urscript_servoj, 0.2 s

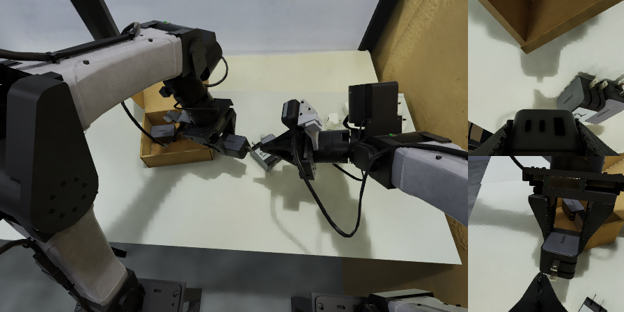R joints 10 84 41 -7 -64 -44, 278 -26 152, 13 93 -34, 99 -15 -4, 0. L joints -18 111 86 -67 23 -84, 317 61 95, -15 -36 -92, 92 -39 1, 40. Camera 38 -1 567, 47 8 -88, 7 -100 -5
servoj([0.1731, 1.4622, 0.7165, -0.1201, -1.1227, -0.7765]) # right
rq_move(255) # right
servoj([-0.3057, 1.9347, 1.5066, -1.1724, 0.4038, -1.4708]) # left
rq_move(147) # left

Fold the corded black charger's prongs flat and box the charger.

servoj([0.1899, 1.4844, 0.6803, -0.0513, -1.1667, -0.7227]) # right
servoj([-0.2869, 1.8876, 1.4905, -1.1900, 0.4440, -1.5592]) # left
rq_move(179) # left
